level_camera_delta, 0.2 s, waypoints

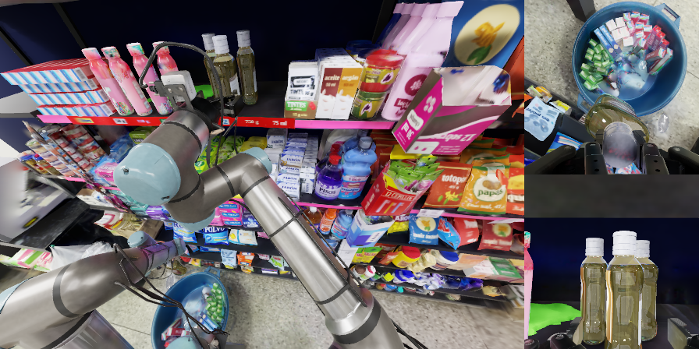R -123 154 459, 14 0 99, 99 0 -14, 87. L -628 1022 349, 0 100 0, -94 0 -34, 34. Camera 1773, -6 70 71, 100 8 0

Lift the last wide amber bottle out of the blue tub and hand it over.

R500500500500500500501 L511416445500497500466
